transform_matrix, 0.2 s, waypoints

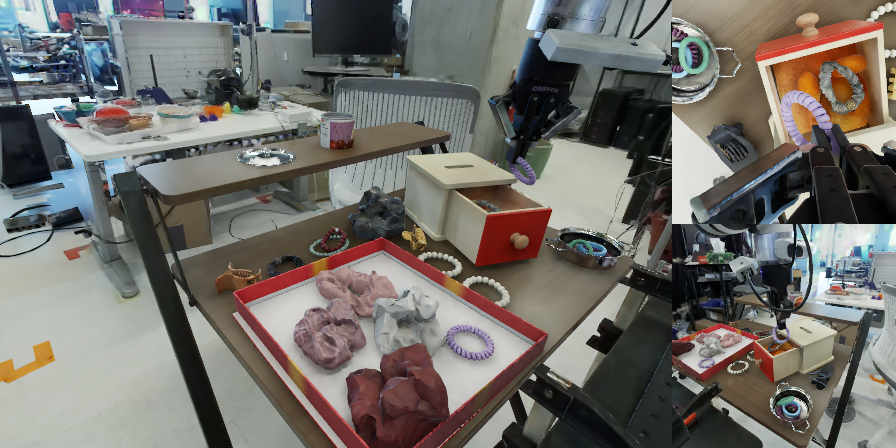R 569 -154 166, 9 0 -100, 55 84 5, 8. Camera 278 428 336, 69 -55 -46, -61 -79 4
matrix: -0.832 0.548 0.085 0.569 0.550 0.835 0.004 -0.154 -0.069 0.051 -0.996 0.166; gripper: 0.008

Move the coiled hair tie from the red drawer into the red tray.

matrix: -0.832 0.548 0.085 0.563 0.550 0.835 0.002 -0.122 -0.070 0.048 -0.996 0.186; gripper: 0.000
